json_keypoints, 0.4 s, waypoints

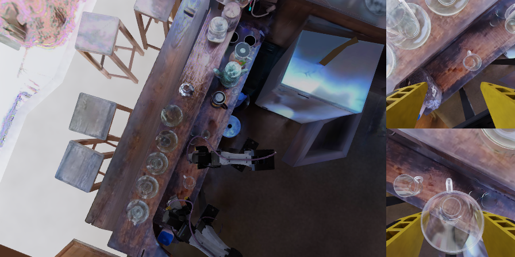R 247 -73 172, 32 26 -91, 60 -80 -2, 80. L 208 207 241, 35 -22 -91, -51 -86 1, 94. Camera 321 -142 1590, 3 -5 -100, -85 -52 0
{"right": {"points": [207.6, -104.0, 280.9, 216.8, -32.8, 172.6, 276.2, -112.9, 170.9]}, "left": {"points": [166.6, 232.9, 351.0, 179.7, 157.9, 242.2, 237.0, 255.9, 240.8]}}

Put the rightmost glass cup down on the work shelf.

{"right": {"points": [185.4, -78.9, 216.7, 194.4, -11.7, 107.4, 252.9, -83.9, 107.3]}, "left": {"points": [166.6, 233.0, 350.9, 179.4, 157.6, 242.3, 237.1, 256.1, 240.7]}}
